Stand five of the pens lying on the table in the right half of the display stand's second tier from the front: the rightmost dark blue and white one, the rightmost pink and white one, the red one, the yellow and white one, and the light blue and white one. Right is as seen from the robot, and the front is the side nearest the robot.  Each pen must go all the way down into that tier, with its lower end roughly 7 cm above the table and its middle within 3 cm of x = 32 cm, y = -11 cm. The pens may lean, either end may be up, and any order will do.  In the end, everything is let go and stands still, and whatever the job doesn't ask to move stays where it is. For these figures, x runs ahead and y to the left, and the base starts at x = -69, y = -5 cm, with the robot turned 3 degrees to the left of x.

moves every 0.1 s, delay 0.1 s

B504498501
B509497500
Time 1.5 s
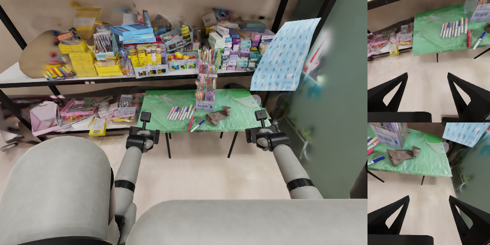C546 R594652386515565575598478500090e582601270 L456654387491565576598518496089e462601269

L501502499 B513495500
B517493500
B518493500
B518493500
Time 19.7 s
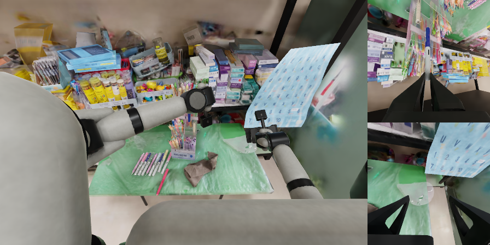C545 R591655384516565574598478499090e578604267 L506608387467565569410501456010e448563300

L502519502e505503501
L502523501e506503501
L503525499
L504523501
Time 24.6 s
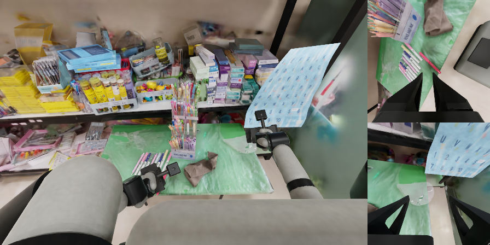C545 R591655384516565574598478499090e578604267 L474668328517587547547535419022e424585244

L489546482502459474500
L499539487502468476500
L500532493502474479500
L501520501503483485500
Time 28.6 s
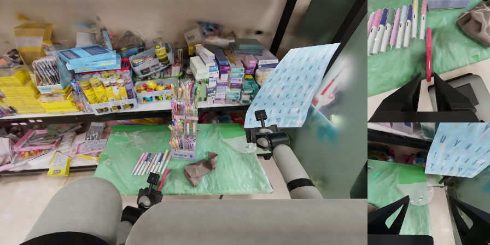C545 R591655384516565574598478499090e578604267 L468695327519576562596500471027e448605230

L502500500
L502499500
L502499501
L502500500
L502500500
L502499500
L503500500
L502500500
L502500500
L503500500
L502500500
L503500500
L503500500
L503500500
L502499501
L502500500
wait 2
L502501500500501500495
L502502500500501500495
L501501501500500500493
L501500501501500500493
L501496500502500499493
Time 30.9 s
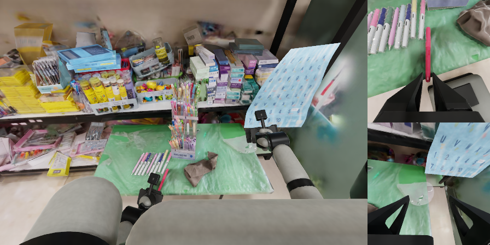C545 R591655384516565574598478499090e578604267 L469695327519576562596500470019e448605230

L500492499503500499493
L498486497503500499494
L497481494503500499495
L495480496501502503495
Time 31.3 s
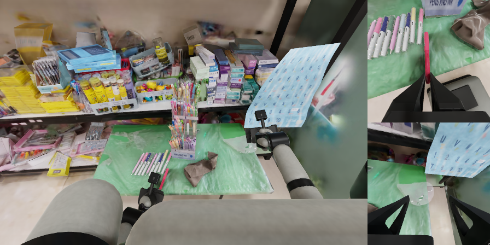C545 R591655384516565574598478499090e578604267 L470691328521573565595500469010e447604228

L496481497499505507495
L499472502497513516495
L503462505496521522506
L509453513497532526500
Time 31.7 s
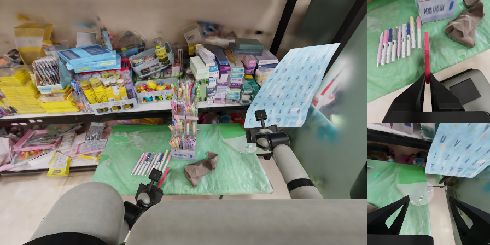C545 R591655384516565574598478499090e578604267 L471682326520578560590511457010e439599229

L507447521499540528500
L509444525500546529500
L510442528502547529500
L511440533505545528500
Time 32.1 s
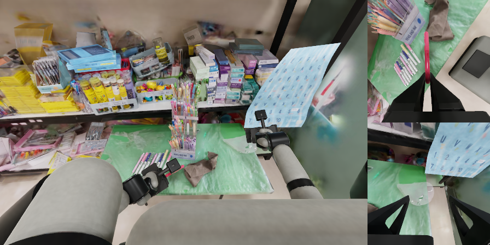C545 R591655384516565574598478499090e578604267 L479663331521587546542534416010e423584248

L513438538507544526500
L518438541509540524500e496451546
L520439542510535523500e502458542
L521444543511528523500
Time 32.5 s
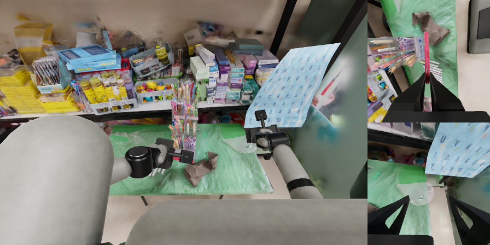C545 R591655384516565574598478499090e578604267 L487641343516590541473544414010e419565267

L525445545512523522500
L528451542511517521500
L529456542511513521500
L528461543511509523500
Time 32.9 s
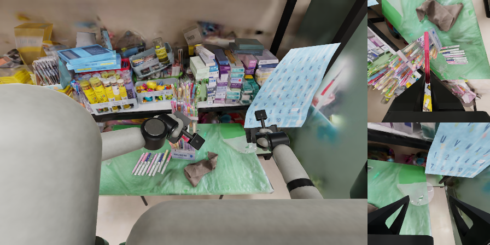C545 R591655384516565574598478499090e578604267 L495622359501586551437540434010e425558282

L528466542510507524500
L525474539508507523500
L523480537507508522500
L517489531505508520500
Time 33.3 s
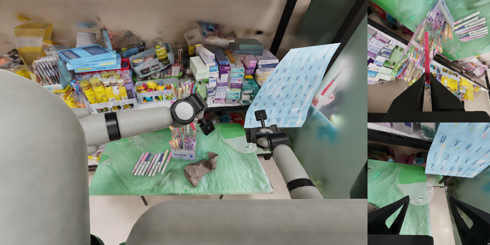C545 R591655384516565574598478499090e578604267 L503611376479575562420522445010e439555296

L515494525503508518500e529486520
L510497518502507513500e521487514
L507497515502506510500
L505498509502504505500
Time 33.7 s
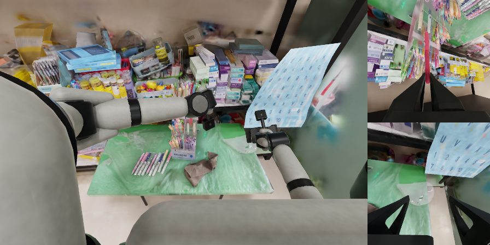C545 R591655384516565574598478499090e578604267 L507609385468567567412504453010e449551303

L505500504501503502500
L503500501
L502499502
L502499501
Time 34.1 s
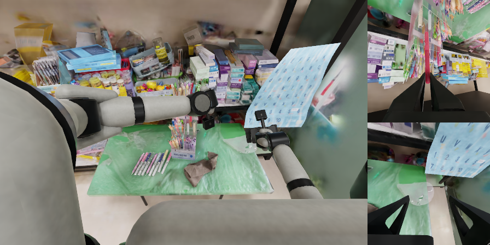C545 R591655384516565574598478499090e578604267 L508609386467565568410501456010e451551304

L502499501
L502499501
L502499501
L502499501
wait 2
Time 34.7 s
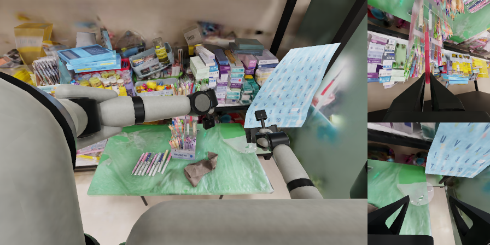C545 R591655384516565574598478499090e578604267 L508609386468565569410502456010e451551304

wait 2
L501503502497500501500
L503506503494500503500
L503510501496499501500
L502509501
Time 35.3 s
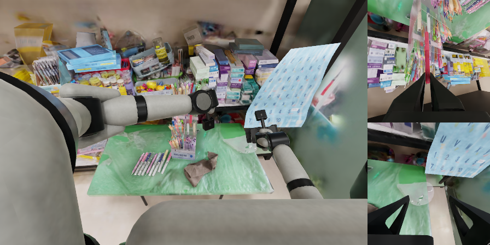C545 R591655384516565574598478499090e578604267 L509611386467567567409497458010e453551304

L499515500
L498520499e506505501
L500523498e507506501
L501524498
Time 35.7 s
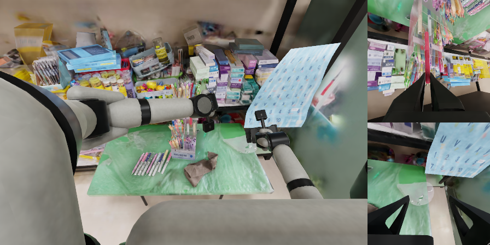C545 R591655384516565574598478499090e578604267 L509617387466566567410497457010e455553305

L501524500
L500528500
L500530499
L500531498
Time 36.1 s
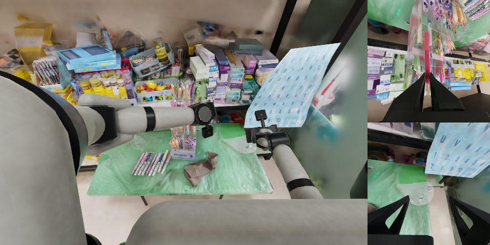C545 R591655384516565574598478499090e578604267 L509626388466567567410498457010e457557305

L501531498
L500531498
L500529498501500499500
L501527498
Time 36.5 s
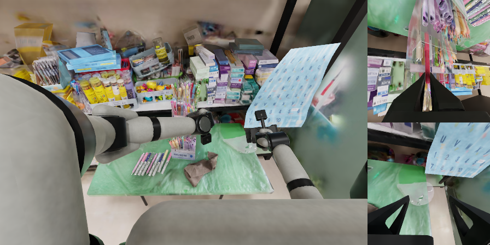C545 R591655384516565574598478499090e578604267 L508637388466566567410498457010e461563304

L501524498
L501521498
L501514499500499498500
L500511499
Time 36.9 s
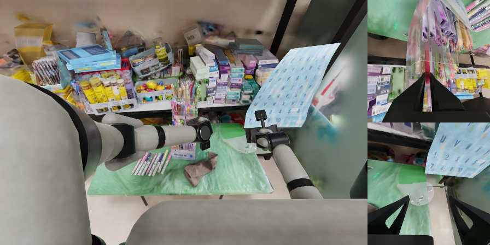C545 R591655384516565574598478499090e578604267 L508645387467566567409498458010e464567303

L500507500
L499504501
L500502501
hold
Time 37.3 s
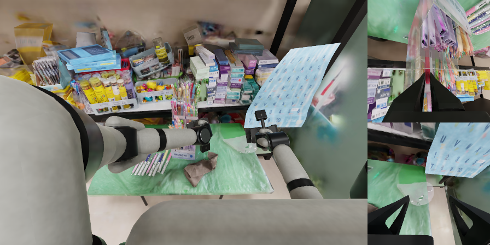C545 R591655384516565574598478499090e578604267 L508648387467567567409498458010e465569302

hold
hold
hold
hold
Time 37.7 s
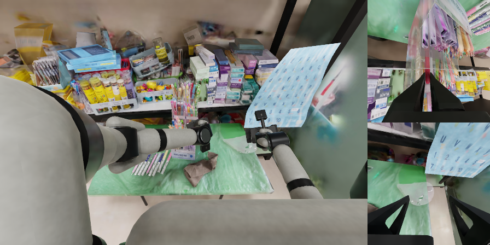C545 R591655384516565574598478499090e578604267 L508648387467567567410498457010e465569302

L499500501501499499514
L500500501501499499512
L500500500500500500508
hold
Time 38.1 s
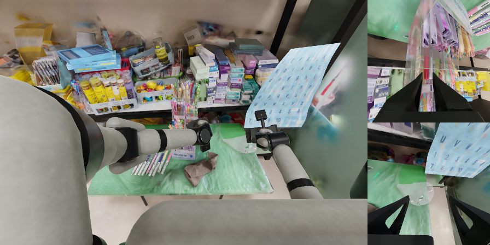C545 R591655384516565574598478499090e578604267 L508648387467566567410500456022e465569302

hold
hold
L501498497
L501496494
L502491489
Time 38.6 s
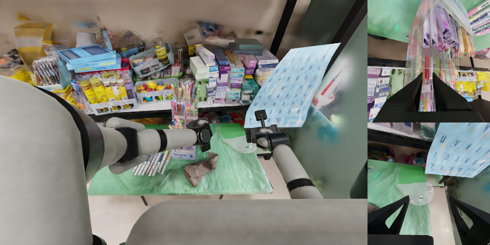C545 R591655384516565574598478499090e578604267 L509648387468567567410500457022e465569302

L500487486
L498484481499496497500
L496484477499494492500
L490488468496491485500
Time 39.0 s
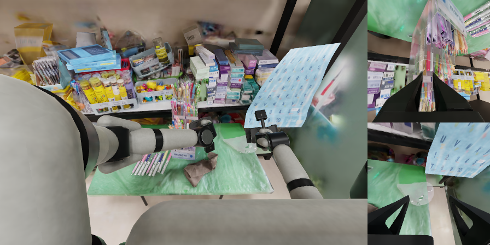C545 R591655384516565574598478499090e578604267 L512642381470568567411505455022e459567301

L484491461494489479500
L476499461492488475500
L472508462490490473500
L467516466489490474500
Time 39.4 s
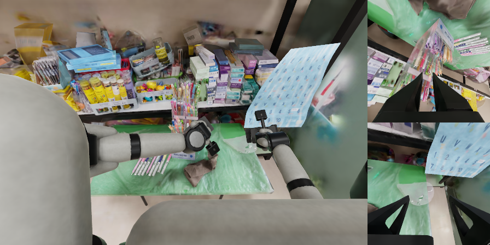C545 R591655384516565574598478499090e578604267 L509637367487580559422528444022e444566295

L463522468488489476500
L463529470487484477500
L463534471487480478500
L464540473488473478500
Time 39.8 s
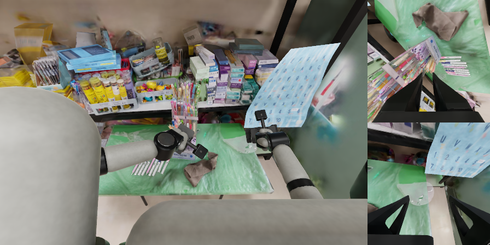C545 R591655384516565574598478499090e578604267 L497644358508588546447543427022e430568282

L463543474488466477500
L465547477490458476500
L468550479492453475500
L474554480494451473500
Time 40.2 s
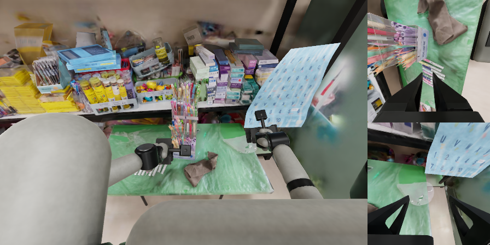C545 R591655384516565574598478499090e578604267 L484657353516589542497543410022e426576271

L482555482496450471500
L487554485498454472500
L493552486500459473500
L501541493502468475500
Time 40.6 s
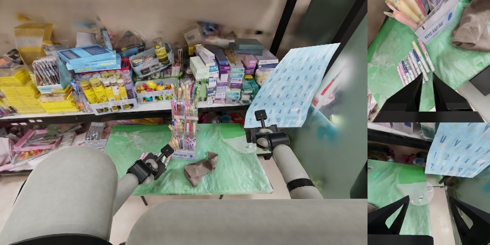C545 R591655384516565574598478499090e578604267 L471677350516583553574525438022e438598253

L504534497502475479500
L505523500502484484500
L504515503502489488500
L503508503502494492500
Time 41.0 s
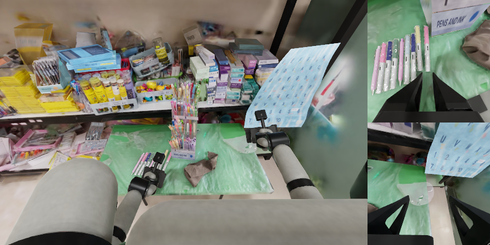C545 R591655384516565574598478499090e578604267 L470690349519578560594505465022e452607246

L503504502501498495500
L503500501
L503500500
L503499501
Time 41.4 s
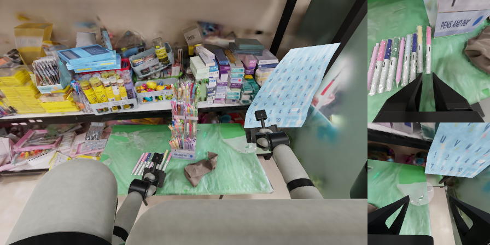C545 R591655384516565574598478499090e578604267 L470691349519576562595502468022e454608246

L503499501
L503499501
L503499501
L502499501
hold
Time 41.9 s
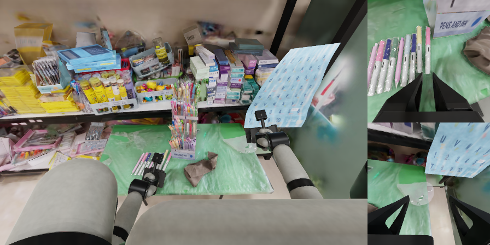C545 R591655384516565574598478499090e578604267 L471691349520576562595501468022e454608247

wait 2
L500501497500500500495
L499502494500501500495
L499504493
L498506494
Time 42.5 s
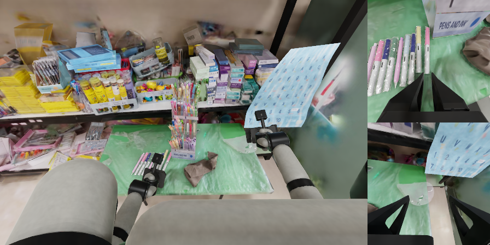C545 R591655384516565574598478499090e578604267 L471692349521575562595500468017e454608246

L498506497
L498506499
L499506500
L500504501
